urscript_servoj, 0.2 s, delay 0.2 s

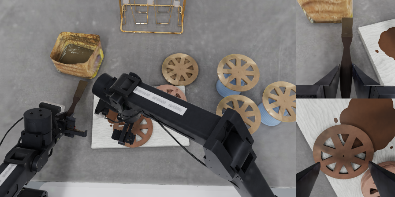R joints 55 129 110 -70 1 -18, 249 59 61, -1 -1 -100, 96 -28 -1, 80. L joints -8 56 17 -5 2 4, 268 256 60, 70 -13 -71, -22 -98 -3, 20. Camera 3 2 856, 38 2 -93, 2 -100 -1
servoj([0.9680, 2.2455, 1.9161, -1.2281, 0.0138, -0.3133]) # right
rq_move(22) # right
servoj([-0.1385, 0.9697, 0.2891, -0.0789, 0.0386, 0.0780]) # left
rq_move(196) # left

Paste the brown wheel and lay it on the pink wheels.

servoj([0.9732, 2.2700, 1.9412, -1.2451, 0.0237, -0.3023]) # right
rq_move(23) # right
servoj([-0.0349, 1.0607, 0.5964, -0.5129, 0.1679, 0.4034]) # left
rq_move(255) # left
